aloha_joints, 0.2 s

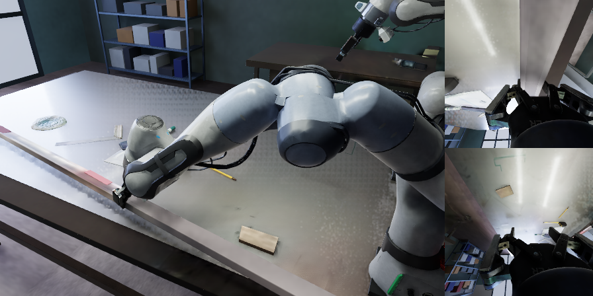R joints -2 -62 -8 -159 -3 126 -5, 353 -344 407, 47 1 -88, 1 100 2, 88. L joints 37 53 -29 -86 30 155 3, 785 452 72, 40 -2 -92, 9 100 1, 57. Camera 119 1011 728, 43 -75 -49, -87 -50 0
[0.650, 0.925, -0.507, -1.506, 0.523, 2.713, 0.055, 0.64, -0.041, -1.079, -0.132, -2.770, -0.061, 2.199, -0.090, 1.00]

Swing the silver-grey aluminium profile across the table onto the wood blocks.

[0.651, 0.918, -0.524, -1.480, 0.503, 2.689, 0.060, 0.19, -0.041, -1.079, -0.132, -2.770, -0.061, 2.199, -0.090, 1.00]
